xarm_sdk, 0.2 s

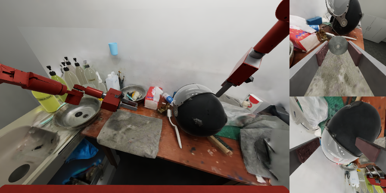R 502 -367 284, 25 6 -97, -72 68 -15, 84. L 532 58 143, 0 -90 -43, -98 -8 17, 43. Base. Head 0 38. Camera 108 0 540, 79 0 -61, 0 -100 0
right.set_servo_cartesian([502.0, -367.2, 284.4, -171.4, 12.1, -131.8])
right.set_gripper_position(757)
left.set_servo_cartesian([532.0, 58.0, 142.9, 158.2, -62.7, -65.8])
left.set_gripper_position(392)
base.move(0.0, 0.0, 0.0)
head.move(0.0, 37.9)

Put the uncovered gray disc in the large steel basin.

right.set_servo_cartesian([511.9, -397.3, 281.7, -168.7, 9.3, -111.5])
right.set_gripper_position(684)
left.set_servo_cartesian([534.7, 108.9, 147.8, 161.1, -54.6, -67.4])
left.set_gripper_position(296)
base.move(0.0, 0.1, 0.0)
head.move(0.0, 37.8)
